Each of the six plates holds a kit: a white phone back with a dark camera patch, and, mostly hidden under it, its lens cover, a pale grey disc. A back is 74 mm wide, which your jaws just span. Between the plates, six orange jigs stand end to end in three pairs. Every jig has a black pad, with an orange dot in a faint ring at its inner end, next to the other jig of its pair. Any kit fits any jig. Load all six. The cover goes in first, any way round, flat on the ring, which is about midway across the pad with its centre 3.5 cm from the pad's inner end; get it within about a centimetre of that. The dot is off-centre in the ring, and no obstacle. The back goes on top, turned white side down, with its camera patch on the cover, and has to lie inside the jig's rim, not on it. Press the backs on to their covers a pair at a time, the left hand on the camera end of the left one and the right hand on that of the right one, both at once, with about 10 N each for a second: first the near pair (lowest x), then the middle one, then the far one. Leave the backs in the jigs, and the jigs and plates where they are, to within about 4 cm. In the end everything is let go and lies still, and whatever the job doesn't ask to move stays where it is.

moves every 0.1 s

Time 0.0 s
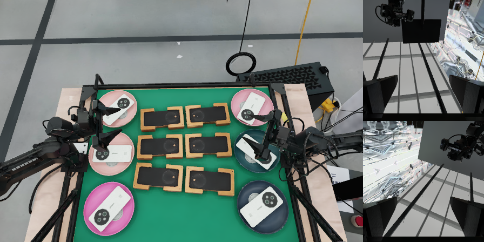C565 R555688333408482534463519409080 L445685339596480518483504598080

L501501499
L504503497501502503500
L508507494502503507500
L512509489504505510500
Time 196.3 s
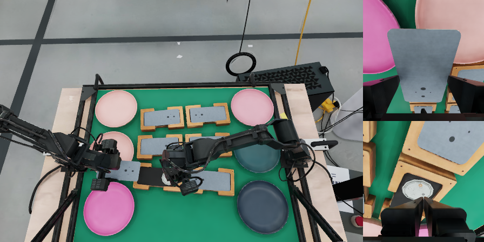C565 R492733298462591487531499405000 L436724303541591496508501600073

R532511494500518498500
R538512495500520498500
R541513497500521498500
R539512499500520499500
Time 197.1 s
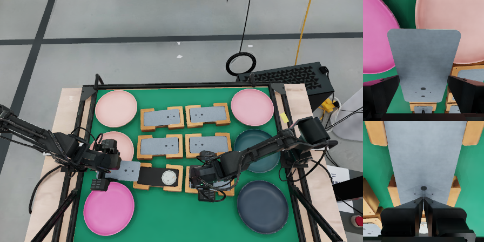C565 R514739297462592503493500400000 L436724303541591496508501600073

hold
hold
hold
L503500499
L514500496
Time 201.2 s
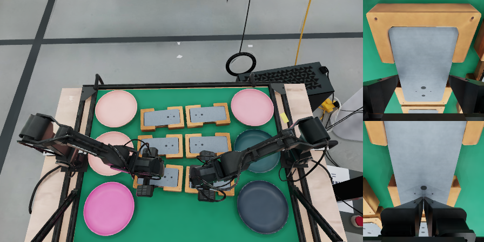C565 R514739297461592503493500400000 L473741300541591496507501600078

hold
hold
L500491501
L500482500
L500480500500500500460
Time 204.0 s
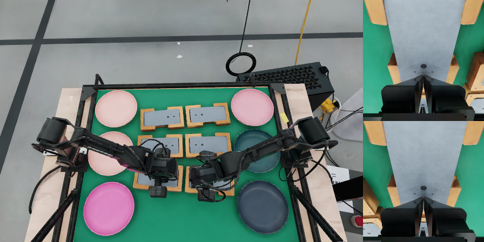C565 R514740297461592503493500400000 L485739299539592496507501600000

hold
R499505500 L501507500
R500507500 L500508500
R503505500 L497506500
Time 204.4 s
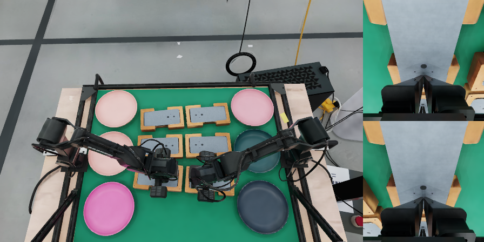C565 R513740297460592503493500400000 L485740299540592496507501600000

R504503500 L497504500
R503503501 L497503500
R502503500 L498503500
R502504501 L498503500
R502504500 L498503500
R502504501 L498503500
R502504501 L498503500
R503504500 L498504500
R502504500 L498504500
R502504501 L498504500
R502504501 L498504500
R502503501 L498504500
R502504500 L498504500
R502503500 L498504500
R502504501 L498505500
R502503501 L498504500
R502504501 L498504500
R502503501 L498504500
R500500500500500500500 L500500500500500500500
hold
R502501500 L499500500
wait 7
R500497500 L500496500
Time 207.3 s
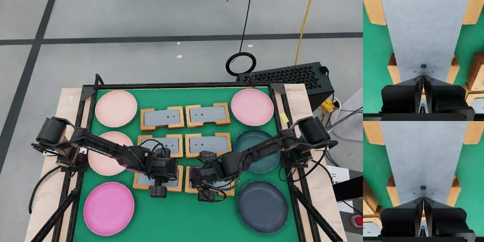C565 R513740297460591503493500400000 L485740299540592496507501600000

R500493500 L500493500
R500482519500499500500 L502482517500499500500
R499471538500497500500 L503472535500497499500
R499468548501496500500 L503467544500496499500
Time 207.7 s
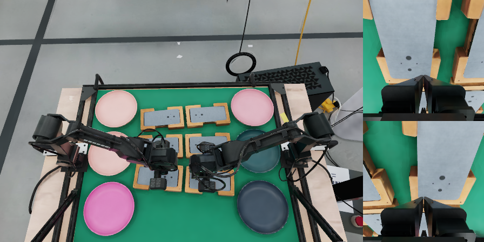C565 R514733306461592502495500400000 L485733308539592497504501600000

R500468547501496500500 L503468544500496500500
R500483533 L503484530
R500499519500498500500 L503498518
R499508510 L501508510501499499500
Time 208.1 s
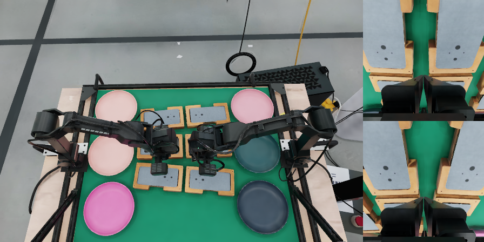C565 R514728318462592501498500400000 L485728318538592498501502600000

R499507511 L501508511
R499507513500499501500 L502507512
R499506512 L502507512500499500500
R499507512 L502507511
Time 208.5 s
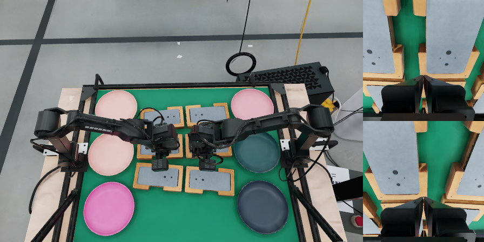C565 R514732323462592501499500400000 L485732323538592499500501600000

R499506510500499500500 L501506510
R499505510 L501505509
R499504509 L502504508500499499500
R499504508 L501505508
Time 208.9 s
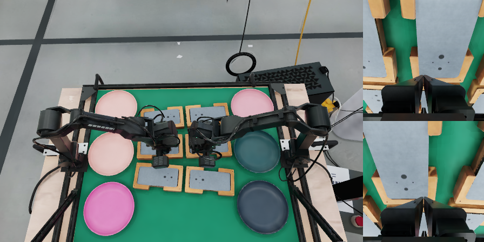C565 R514734327462593500500500400000 L485734326538592499499501600000

R499504508501499501500 L501505507
R499503508 L501504507
R499503506 L502503506
R499503505 L501502505
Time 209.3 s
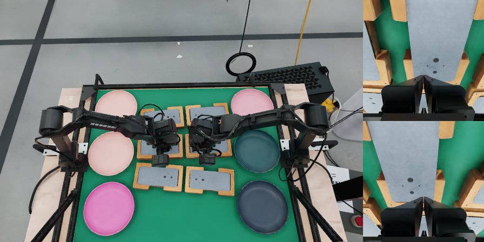C565 R514736329462592500501501400000 L485736328538592499498501600000

R499502505 L501502505500499500500
R499501505500499500500 L501501505
R499501505 L502501504
R499501505 L502501504
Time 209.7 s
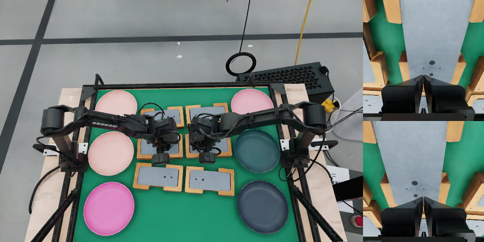C565 R514737331462593500502500400000 L485737330538593500498501600000

R498500504 L502501504
R498501504 L501501504
R499501504 L502501505
R499501504 L502501504
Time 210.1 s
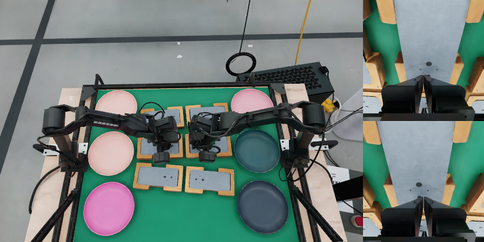C565 R514738332462593500502500400000 L485738331538593500498502600000

R498501504 L502501504500499499500
R498501504 L502501504
R498500504 L501502504
R498500504500499501500 L501501504
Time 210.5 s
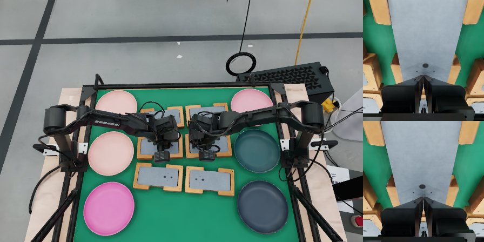C565 R514739334462593500502500400000 L485739333538592500497502600000

R499500503 L501500502
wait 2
R498498500
R498498500
hold
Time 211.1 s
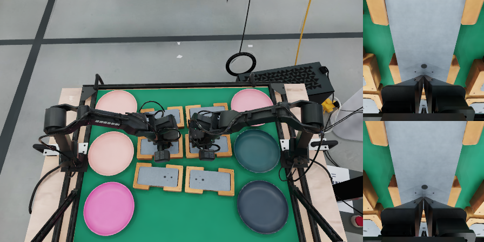C565 R514740334462593499503500400000 L485740333538592500497502600000

L501499501
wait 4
R499501500 L501502500
hold
hold
hold
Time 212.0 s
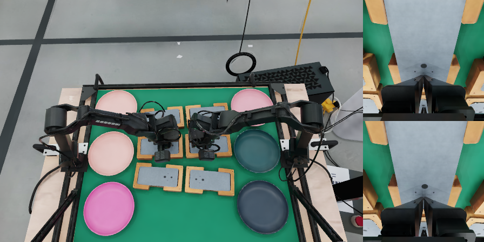C565 R514740334462592499503500400000 L486740333539592500497502600000

R500506500 L500506500
R500507500 L500506500
R503506500 L497506501
R503505500 L497504500
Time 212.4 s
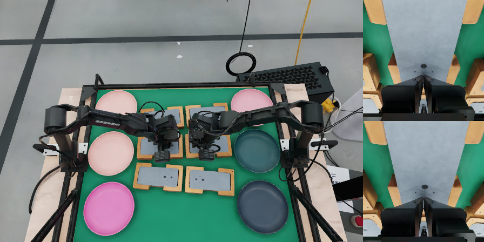C565 R514740334460592499503501400000 L486740333540592500497502600000

R503504500 L497503499
R502503500 L498503500
R502503500 L498503500
R502504500 L498503500
R502504500 L498503500
R502503500 L498503500
R501504500 L498503500
R502505500 L498504500
R502504500 L498504500
R502504500 L498504500
R502504500 L498504500
R502504500 L498503500
R502504500 L498503500
R502504500 L498504500
R502504500 L498504500
R502505500 L498504500
R502504500 L498503500
R500500500500500500500 L500500500500500500500
hold
R501500500 L499500500
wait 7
R500496500 L500496500
R500492500 L500492500
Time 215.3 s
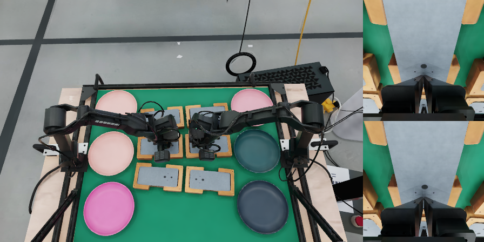C565 R514739334461592499503500400000 L485740333539592500497502600000

R500483517 L501483516
R500476533500499500500 L503476532500498500500
R501473542500498500500 L504472541
R501472541 L503472539501498499500
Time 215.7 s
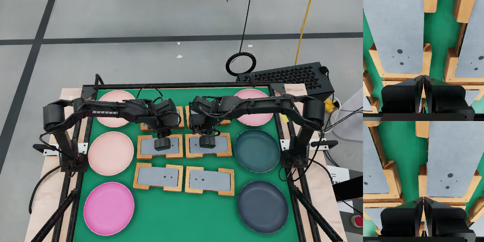C565 R514731347462592498504500400000 L486731345539592501494502600000

R500486529500498501500 L502487528
R500499518 L502500518
R500507511 L502507512
R500506513 L502506512
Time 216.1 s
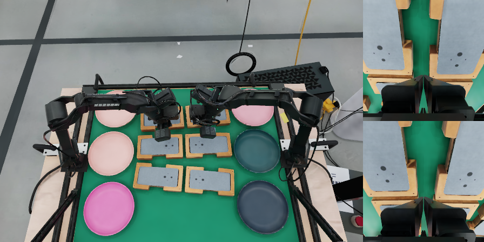C565 R515730354461592498505500400000 L486730352539592501494501600000

R499506514 L502506513500499500500
R499505513501499500500 L502506513
R499505513 L502506512
R499505511 L502504511
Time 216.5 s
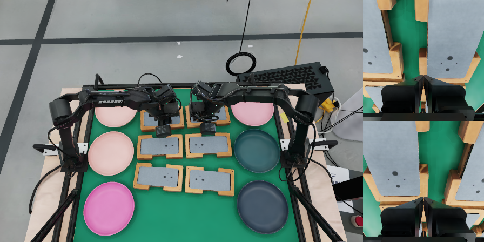C565 R515733360462592498506500400000 L486733358538592501493502600000

R499504510 L502503510
R499503509 L502503509
R499503509 L502504508
R499503508500499500500 L502503507500499499500
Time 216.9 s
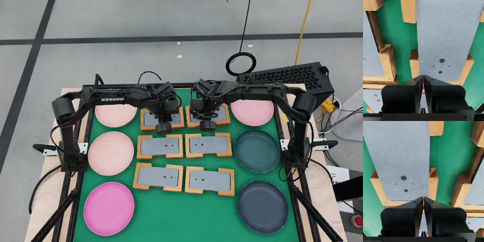C565 R515735363462592498506500400000 L486735361538592501493502600000

R499503507 L502503507
R499501507 L501503506
R499501506 L501503506
R499501506 L502502506
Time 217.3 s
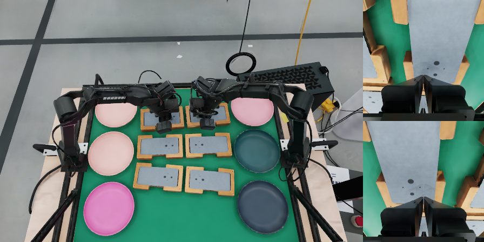C565 R516737366462593497507500400000 L486737363539592501492502600000

R499501505 L502501505
R499501504 L501501504
R498501504 L501501504
R498501504 L502501504
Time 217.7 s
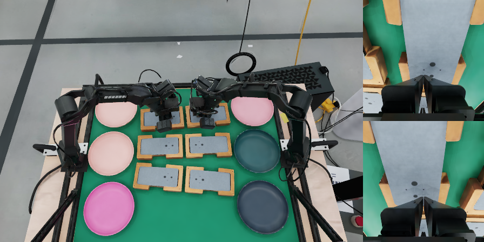C565 R516738367462593497507500400000 L486738365539592501492502600000

R498501505 L502501504
R499501504 L502501504501499500500
R499500505 L501501504
R499500504500499501500 L501501505
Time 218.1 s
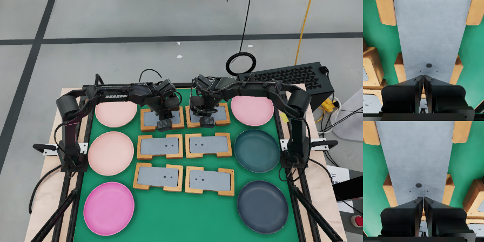C565 R516739369462593497507500400000 L486739366538592502491501600000

R499501505 L502501504
R499501504 L502500504
R498500504 L501501504
R498499503 L501500502
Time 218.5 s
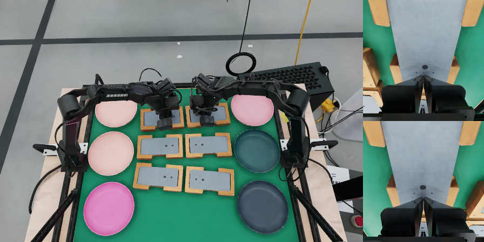C565 R516740370462592497507499400000 L486739368538592502491501600000

R498499501 L502499501
L502499501
L502498501
L501498500
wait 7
R499501500 L501502500
hold
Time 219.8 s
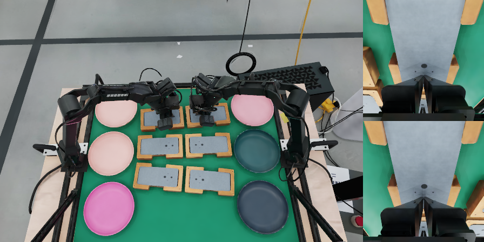C565 R515739370462592497507500400000 L486739368539592503491501600000

hold
hold
R500506501 L501506501
R501508500 L499508500
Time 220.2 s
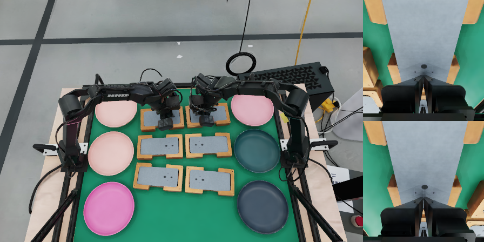C565 R515740371461592497507500400000 L487740368539592503491501600000

R503506499 L497505499
R502505500 L497504499
R502504500 L498504499
R502504499 L498504499
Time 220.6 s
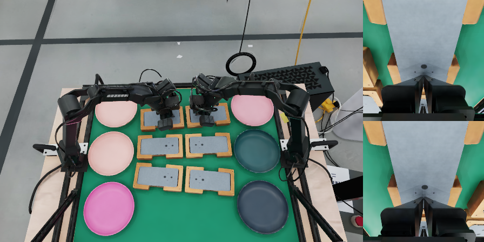C565 R515740371460592497508500400000 L487740368540592503491501600000

R502504499 L499504499
R502504499 L499505499
R502504499 L499504499
R502504499 L498504500
R502504499 L498505500
R502504499 L499504499
R502504499 L499504499
R502504499 L499505499
R503504500 L499505500
R502504499 L498505500
R502504499 L498504500
R502504499 L498504499
R502504499 L498504499
R502504499 L498505499
R502504499 L498505499
R500500500500500500500 L500500500500500500500
hold
L499500500
R501502500 L498499499
R501502500 L499500500
R501502500
hold
R501502500
hold
R501502500
R501502500
R501502500
R500502499
R501502500
R501502500
R503491500 L498489500
R505480500 L496479499
R514466500500500500540 L487463501501500499540
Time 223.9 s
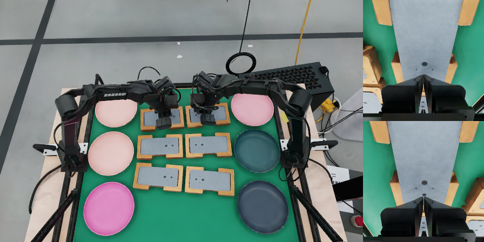C565 R516737371461592497508500400000 L485737368538592502491502600000

R522458500500500500540 L480455501501500499540
R531453500500500500540 L471451501500500499540
R535452499500500500540 L467451501500500499540
R535454499500500500537 L466452501500500499537
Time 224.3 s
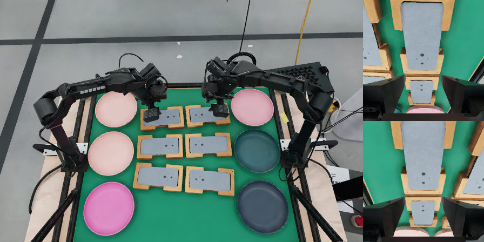C565 R528716371460592497507500400063 L473717368539592503490501600063

R534457500500500500523 L467454501500500499523
R528464499500500500508 L473462501501500499508
R522472499 L479469501
R512486499 L490483499
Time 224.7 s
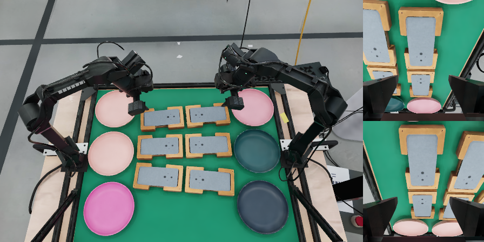C565 R538703371460592497507500400079 L463703368539592503490501600078

R504495500 L498493500
hold
hold
hold
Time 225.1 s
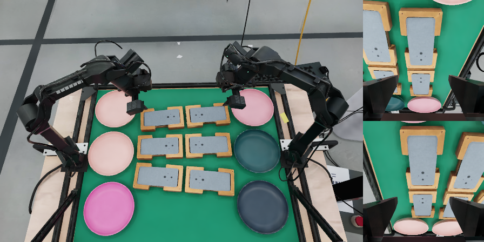C565 R539702371460592497507500400079 L462702368540592503491501600078

L501498500
hold
hold
hold
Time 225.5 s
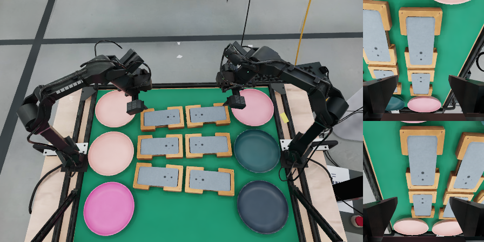C565 R539702371460592497507500400079 L463702368540592503491501600078

hold
hold
hold
hold
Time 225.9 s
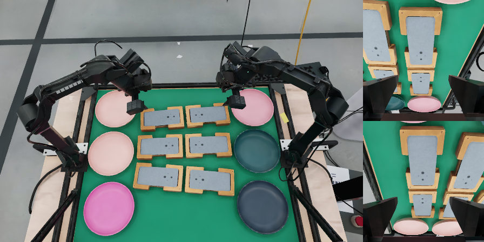C565 R539702371460592497507500400079 L463702368540592503491501600078

hold
hold
hold
hold
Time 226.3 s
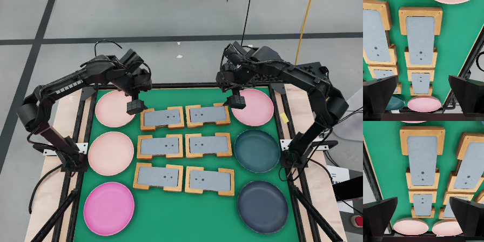C565 R539702371460592497507500400079 L463702368540592503491500600078

done
